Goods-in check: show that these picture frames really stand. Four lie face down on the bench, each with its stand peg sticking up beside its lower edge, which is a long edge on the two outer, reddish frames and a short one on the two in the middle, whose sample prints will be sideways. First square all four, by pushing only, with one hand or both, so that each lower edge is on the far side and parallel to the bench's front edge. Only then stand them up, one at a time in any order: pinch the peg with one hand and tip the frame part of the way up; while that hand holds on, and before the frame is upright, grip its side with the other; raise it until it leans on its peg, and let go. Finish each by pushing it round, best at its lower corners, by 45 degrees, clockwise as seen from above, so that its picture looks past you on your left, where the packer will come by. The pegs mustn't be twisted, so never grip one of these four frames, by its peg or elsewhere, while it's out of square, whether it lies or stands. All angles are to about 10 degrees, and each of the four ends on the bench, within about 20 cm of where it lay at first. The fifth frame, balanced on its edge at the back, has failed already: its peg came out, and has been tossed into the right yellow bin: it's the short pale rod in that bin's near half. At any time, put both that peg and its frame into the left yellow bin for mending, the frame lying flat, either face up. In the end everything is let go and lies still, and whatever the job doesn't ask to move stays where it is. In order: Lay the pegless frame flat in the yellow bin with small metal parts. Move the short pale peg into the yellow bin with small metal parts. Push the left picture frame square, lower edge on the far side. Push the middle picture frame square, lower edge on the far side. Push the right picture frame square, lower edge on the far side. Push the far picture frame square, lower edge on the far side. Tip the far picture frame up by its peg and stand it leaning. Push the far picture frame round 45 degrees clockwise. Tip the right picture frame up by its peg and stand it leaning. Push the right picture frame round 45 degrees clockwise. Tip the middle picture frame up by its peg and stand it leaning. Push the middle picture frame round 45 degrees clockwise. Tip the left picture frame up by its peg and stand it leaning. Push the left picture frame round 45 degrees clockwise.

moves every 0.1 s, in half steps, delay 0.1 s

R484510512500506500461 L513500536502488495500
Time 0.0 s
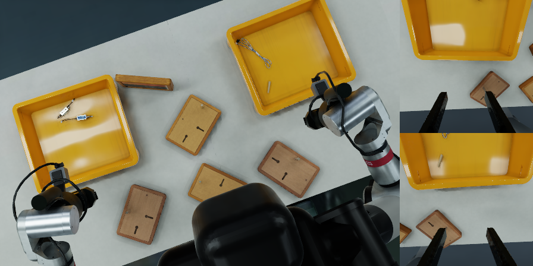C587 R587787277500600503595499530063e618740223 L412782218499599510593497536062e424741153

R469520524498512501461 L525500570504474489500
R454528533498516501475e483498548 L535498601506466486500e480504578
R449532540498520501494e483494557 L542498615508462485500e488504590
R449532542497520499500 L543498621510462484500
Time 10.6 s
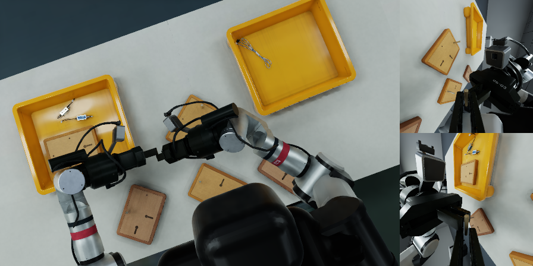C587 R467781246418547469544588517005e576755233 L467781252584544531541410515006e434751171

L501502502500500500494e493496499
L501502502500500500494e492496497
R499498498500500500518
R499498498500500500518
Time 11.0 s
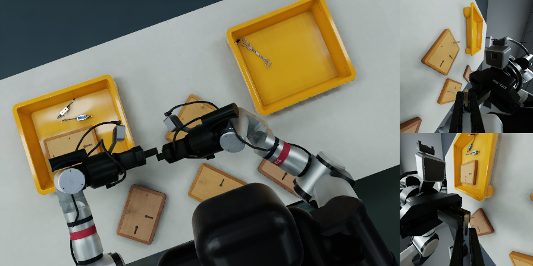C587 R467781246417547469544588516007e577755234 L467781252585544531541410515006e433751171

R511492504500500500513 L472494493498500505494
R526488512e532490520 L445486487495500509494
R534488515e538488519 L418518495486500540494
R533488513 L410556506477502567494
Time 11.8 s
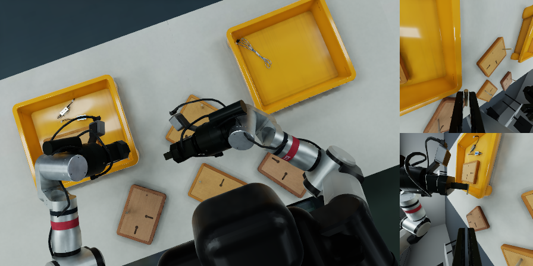C587 R472779246419549467540587529000e582753238 L437798253534594512588465532006e422741181

R495528485527478500500 L432578511480504559494
R495526485526478503500 L448590507484502545494
R495526485528480502500 L479580502491502522494
R495528485527480500500 L499562503
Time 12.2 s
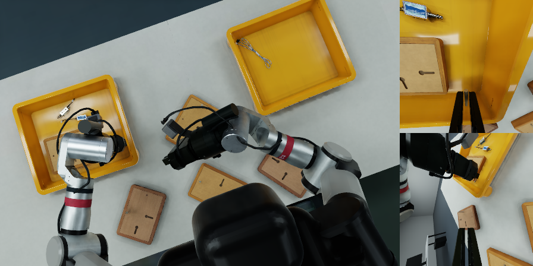C587 R471784243423554465533580550000e580752240 L426814254502600500595498532006e423741190

R494526483527478500500 L500542500
R495526485528478502500 L501528497
R495526485526478503500 L500512500500500500514
R495526485525480501500 L500502500500500500513
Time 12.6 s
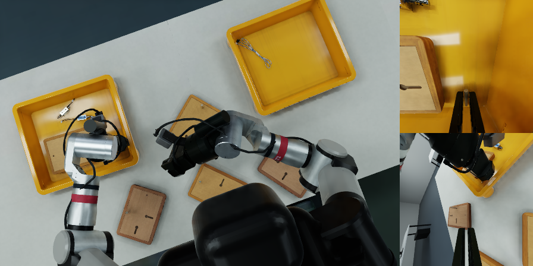C587 R470789240428559464522568570000e577751242 L426822254501600500595500532007e426742192

R493526486528480502500 L501460502500500500510
R495526485528478502500 L500422500
R495526485527478500500 L499416465505500502482
R493526486528480502500 L502428426510500502481
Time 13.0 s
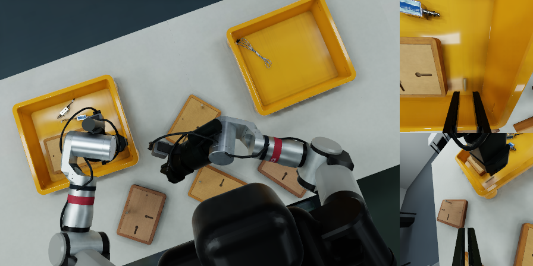C587 R469794236433565465508553584000e575751243 L427811253500600500595500532012e423740188

R495526485528480502500 L503468387511500504494
R497526484527478500500 L505498373512500506500e471470354
R493526486528478502500 L508512361512500506500e486460347
R493526486528478502500 L507510363512500506500
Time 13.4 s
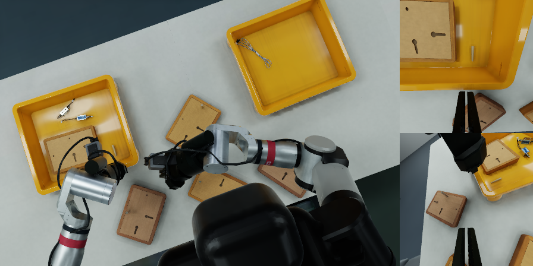C587 R467799233437571469493535593000e572751244 L428805232497599510594500533000e417735163

R495528485528478502500 L508510361511498504500
R494526483528478502500 L508508361511498504500
R496530482527478500500 L510508360511498504500
R493530481526478503500 L512510361511498504500
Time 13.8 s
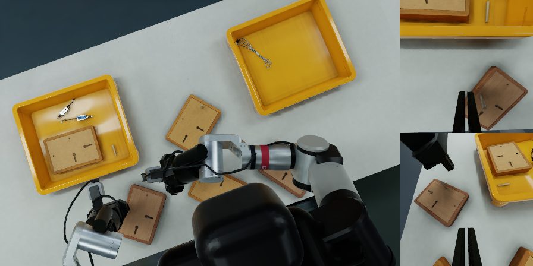C587 R466804229441576474476515596000e569750244 L428807205492598521594500534000e422723133

R493534481521484503500 L515514366508498503500
R494538478518488500500 L518518371507498501500
R497532479509492500500 L522530412e570470448
R498526483e491500500 L524540448e554510474
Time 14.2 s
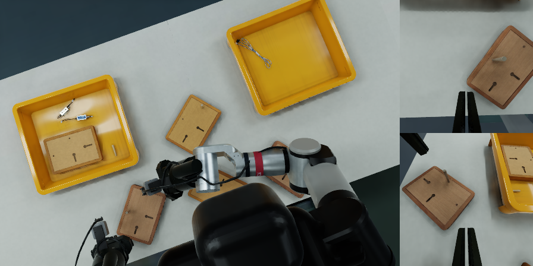C587 R464811225442578478465500594000e566751242 L431810180490595528594500534000e435708114

R502516495e495496504 L518522487
R503506501 L507506497
R502502504 L504500503
L505500502
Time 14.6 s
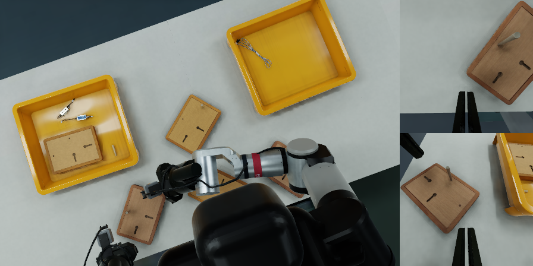C587 R464813223442578478464500593000e565751242 L433814176490596527594500535000e442709111

L505500502
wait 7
R500522500502502499500 L501520502503500501500
R502542499 L502538504505498502500
R501536488 L503536505
R497522484 L503522512
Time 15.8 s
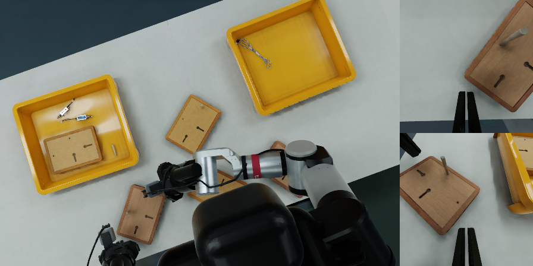C587 R464819224442579479465499594000e564752241 L434819177489595530593499536000e443713111

R505508478 L490510520500508500500
R519502475 L477504522498516501500
R526500472e522502500 L471500527499522503500
R526500467e521502498 L472500529500526500500
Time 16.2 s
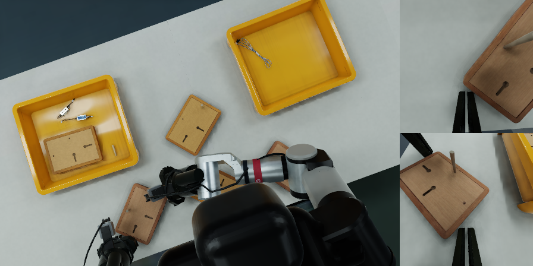C587 R466820220442579479466499594000e566753238 L432821181491595530596500528000e437715115

R521500465 L474500533500526500500
R519500462 L475500535501526502500
R517500463 L483502537500526500500
R514498460 L483502537500528500500
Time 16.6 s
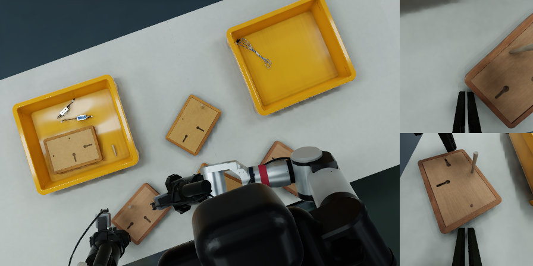C587 R471821213442579480465499594000e570754236 L427821188498595531600500509000e425713123

R509498460 L486500540500528500500
R506498457 L490500538500526500500
R503496465 L493500532501522502500
R501496470 L494500525500516500500
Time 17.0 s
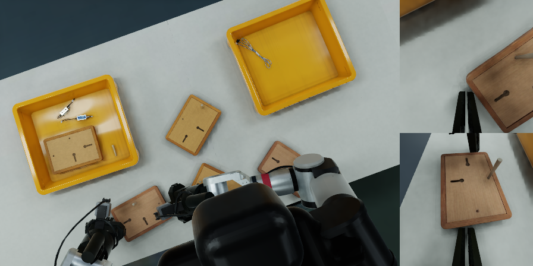C587 R473821206442579480465499594000e572756232 L425821196504595531599500489000e415711133

R508480494e508496512 L486486509500508500500
R518462509e518490529 L476470496
R539442539513484498500 L511454495497510499500
R557426553522468496500 L547442501496520497500
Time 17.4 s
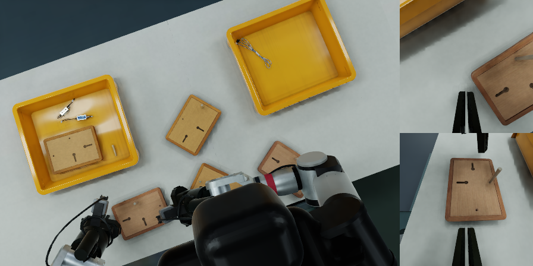C587 R476815206443580479463498593000e575754236 L423816198506595531598500482000e410706138

R582434560537452493500 L588462513496532495500
R607448559546440493500 L610488516494540496500
R616468560547436491500 L623494525497544495500e509564514
R616480560547436491500 L624492527497544495500e515576517
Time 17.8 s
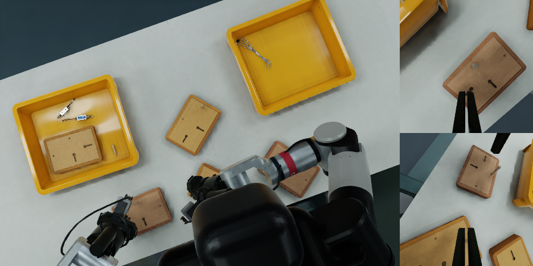C587 R498803220456589484427475564000e586740255 L445810200517596523589496454000e409709142

R617498559547436491500e564434540 L626492526497542493500
R617512559547436491500e568438525 L626492526497542493500
R615528553545438492500 L624492527497542495500
R611536551545440492500 L625492528499542494500
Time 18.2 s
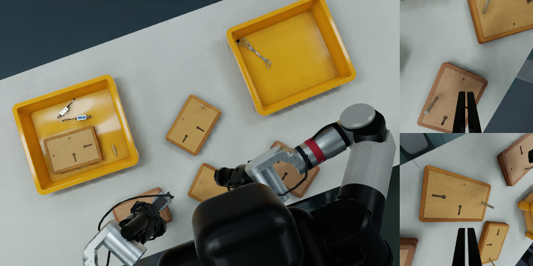C587 R520804231466594497407467518000e596729263 L467809204525596514573491432000e413724148

R571544519528464493500 L620498524497540495500
R529548486509486496500e486508503 L613506518497536495500
R505528482502494499500e472504511 L576520505498522496500
R500506496 L541534493499508498500
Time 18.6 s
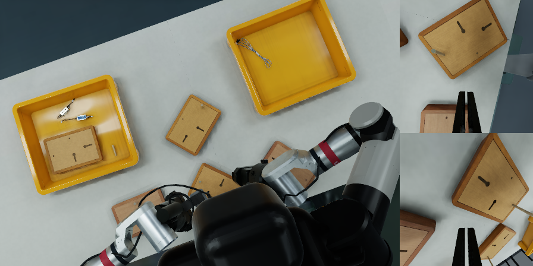C587 R532813234469595506405470491000e601725263 L491809207531595504551487415000e422741161

L514524493
L505508497
Le507504492
hold
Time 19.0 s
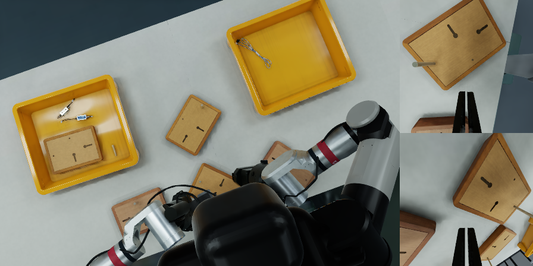C587 R532813234469595506405470490000e600724264 L494813207532595503549486414000e426745162

hold
hold
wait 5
R496520497 L497520499501500502500
R493540495497498499500 L496542500500498504500
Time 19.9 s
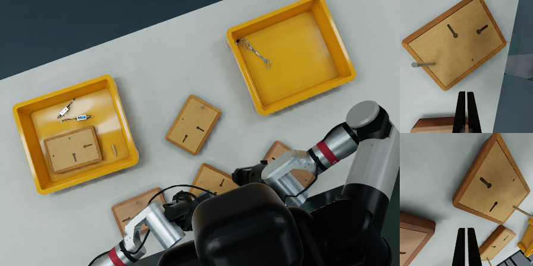C587 R531814234468595506406469490000e599725264 L494815207531595504549487414000e427745161

R497536488 L502536504
R496522487 L507522510
R506512479 L502508523
R514506478e499508494 L493502528
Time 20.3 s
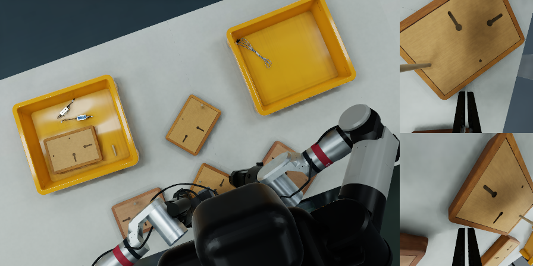C587 R530819231469595504406469489000e597729262 L494820208530595503550487415000e429747162

R516502472e501508493 L491498536
R512500470 L494498538
R509500469 L499498540
R508500467 L502498541
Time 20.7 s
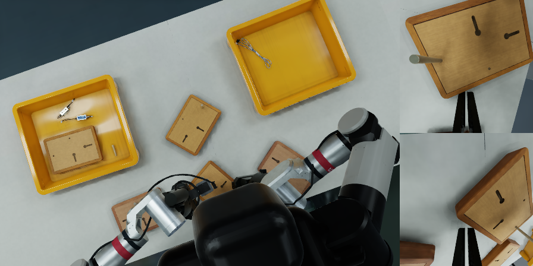C587 R533820225469595505405470489000e597731260 L492820216530595503550487415000e429748168

R505500469 L504498540
R502502468 L506498539
R499500474 L505498529
R498500479 L504498522
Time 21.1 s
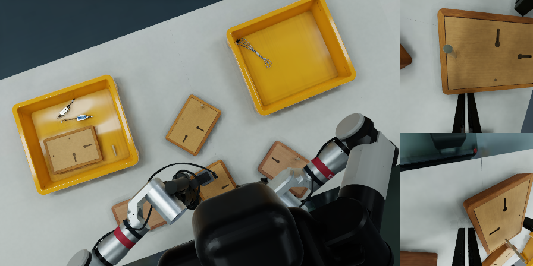C587 R533820220469595505405470489000e598734258 L493821222530595503550487415000e430749172

R510484497 L493482508
R521468512e531478505 L481466498
R546454531493518499500e565448506 L505442506505506496500
R565446537482536500500 L538424519506512490500
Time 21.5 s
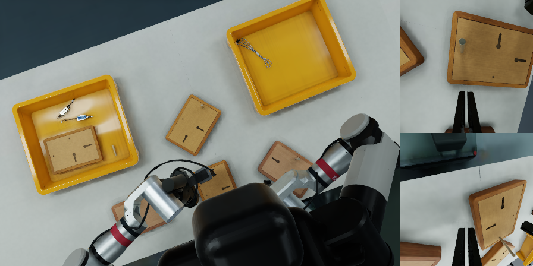C587 R536815220469595504405469492000e602731257 L492816223530595503549487414000e430748174

R598466533473552500500 L579430544512518483500
R620488527467564500500 L602446555515520481500
R635498521464568500500 L614466556515524480500
R635498526466568499500 L615480558515526480500
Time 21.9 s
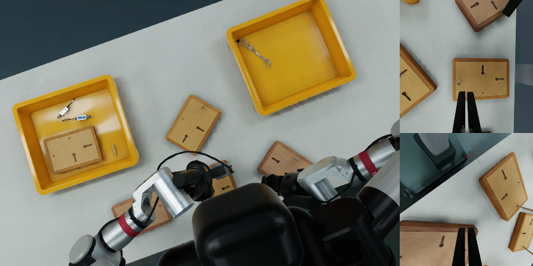C587 R556809225467594495412471537000e622710254 L508803232542591506536490407000e435750183

R637498525465566497500 L615502558515524481500e574520551
R634498524465566497500 L616516555515524480500e577516545
R632502520465564497500 L607532546511520481500
R630504517468562498500 L598538541512518483500
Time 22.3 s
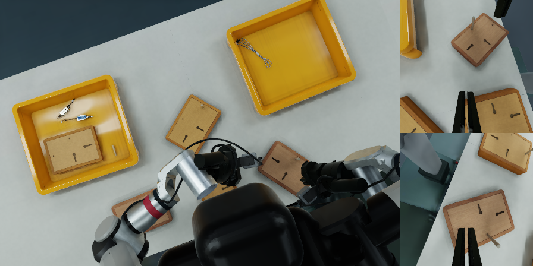C587 R582808229461591486443488581000e632692246 L532805244556583507518496402000e449754194

R584522499481540498500 L568542516507512492500
R538540482492518497500 L540540496
R504524485496506500500 L517524494
R504506498 L506506495e495496509
